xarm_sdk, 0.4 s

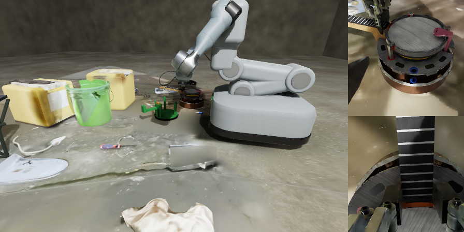R 325 -416 129, 1 0 -100, -32 -95 0, 31. L 243 -198 243, 0 -91 -42, -100 0 0, 100. Camera 43 1275 603, 20 -89 -40, -98 -22 0
right.set_servo_cartesian([325.5, -415.5, 129.3, -179.7, -0.2, -18.6])
right.set_gripper_position(259)
left.set_servo_cartesian([243.2, -198.3, 242.6, -179.9, -65.1, -90.3])
left.set_gripper_position(840)

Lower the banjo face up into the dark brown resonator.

right.set_servo_cartesian([324.9, -415.8, 127.4, -180.0, 0.1, -18.5])
right.set_gripper_position(0)
left.set_servo_cartesian([243.2, -198.3, 242.6, -180.1, -65.1, -90.1])
left.set_gripper_position(850)
